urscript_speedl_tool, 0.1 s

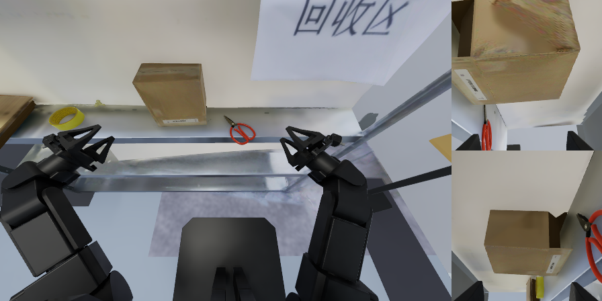R 178 330 239, -60 2 80, 3 100 0, 51. L -340 320 235, 56 0 83, 1 -100 0, 50. Base. Camera 436, 0 87 50, 100 0 0

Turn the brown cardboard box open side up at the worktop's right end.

speedl(in_tool([-0.135, -0.001, 0.128, 0.05, -0.30, 0.05]), a=5) # right
rq_move(127) # right
speedl(in_tool([0.029, -0.014, 0.072, -0.03, 0.15, 0.03]), a=5) # left
rq_move(129) # left
set_base([0.000, 0.000, 0.00])
